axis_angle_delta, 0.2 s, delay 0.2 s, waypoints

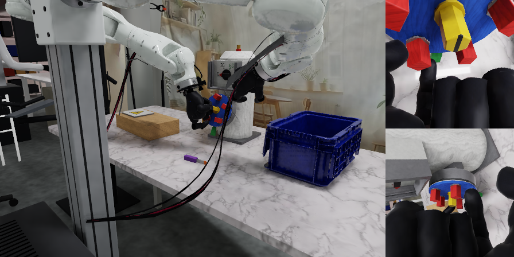R 484 -202 209, 58 4 -82, 5 -100 -1, 27, tips -16 -138 197, -5 -168 191, -30 -138 94, -13 -136 83, 2 -128 80. L 480 -7 112, 81 26 -53, -21 -71 -67, 26, tips -33 150 185, -22 173 181, -29 139 86, -18 136 76, 1 130 70. Camera -291 -662 371, 70 65 -29, 68 -73 0

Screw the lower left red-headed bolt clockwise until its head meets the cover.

right position: 0.0 0.0 0.0; rotation: 0.82 0.46 -0.34 0.5; gripper: 3.0; thumb: 0.0 0.0 0.0; index: 0.0 0.0 0.0
left position: -2.5 -0.2 0.9; rotation: -0.94 -0.06 0.34 17.9; gripper: 2.9; thumb: 0.1 0.1 0.0; index: 0.0 -0.1 0.0
